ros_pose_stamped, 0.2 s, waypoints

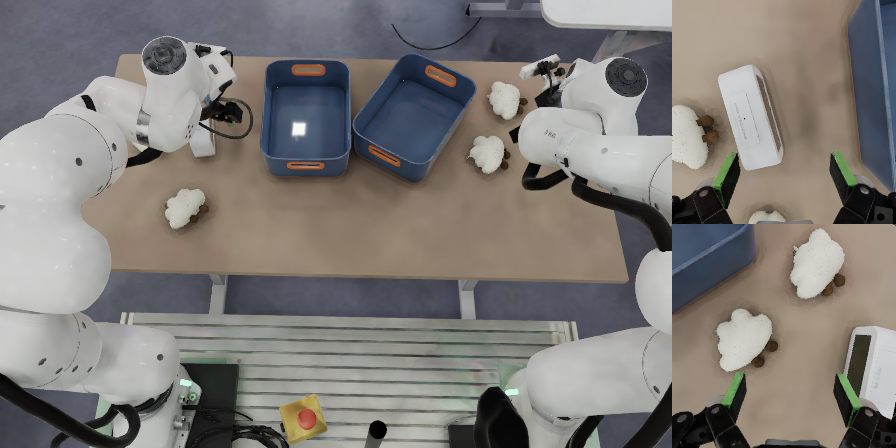R 533 -389 120, 37 9 -93, 41 -91 8, 82. L 545 313 114, 34 1 -94, -8 -100 -4, 82. Camera -193 26 1118, 44 1 -90, 3 -100 0
right_pose: {position: {x: 0.5331, y: -0.3892, z: 0.1197}, orientation: {x: -0.958, y: -0.215, z: -0.192, w: 0.002}}
right_gripper: {position: 0.0820}
left_pose: {position: {x: 0.5449, y: 0.3132, z: 0.1136}, orientation: {x: -0.984, y: 0.041, z: -0.174, w: 0.014}}
left_gripper: {position: 0.0820}

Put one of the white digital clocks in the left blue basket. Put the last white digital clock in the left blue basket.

right_pose: {position: {x: 0.5449, y: -0.4205, z: 0.1185}, orientation: {x: -0.965, y: -0.193, z: -0.176, w: 0.003}}
left_pose: {position: {x: 0.5576, y: 0.3268, z: 0.1138}, orientation: {x: -0.987, y: 0.005, z: -0.158, w: 0.016}}
